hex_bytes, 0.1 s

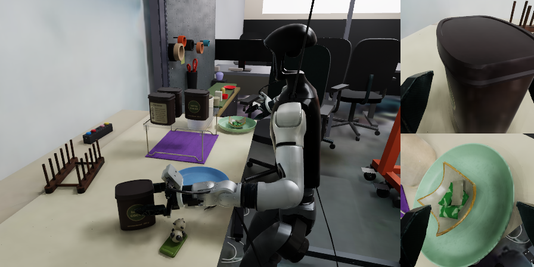R 257 444 1319, -74 55 38, 67 53 52, 85. L -151 433 599, -99 14 4, 4 -1 100, 85. Camera 506, 0 38 92, 100 0 0

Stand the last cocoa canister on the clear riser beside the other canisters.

8008008008008008000087F87FC8128008008000D8
